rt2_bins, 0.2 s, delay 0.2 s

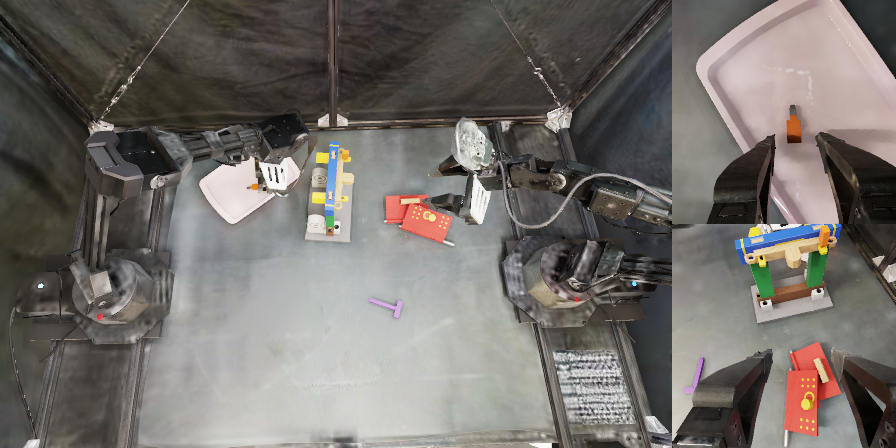R 150 -176 202, 24 73 -64, 95 -33 -1, 50. L 260 184 19, -7 49 -87, 99 14 -1, 36. Camera -171 24 869, 35 -2 -94, -4 -100 1

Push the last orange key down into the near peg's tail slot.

0 128 128 128 128 128 128 48 128 128 128 128 128 128 255
